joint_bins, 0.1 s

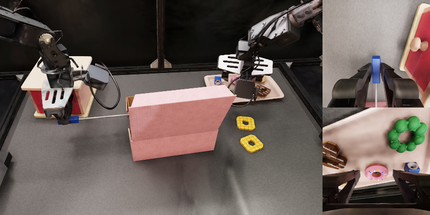R joints -44 15 31 -39 37 -89, 335 -243 19, 42 -11 -90, 26 96 0, 62. L joints 35 -7 42 2 56 30, 154 253 69, 0 1 -100, 100 8 0, 14. Camera -314 55 530, 73 -6 -69, -8 -100 0

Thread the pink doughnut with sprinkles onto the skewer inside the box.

128 128 128 128 128 128 91 128 128 128 128 128 128 0
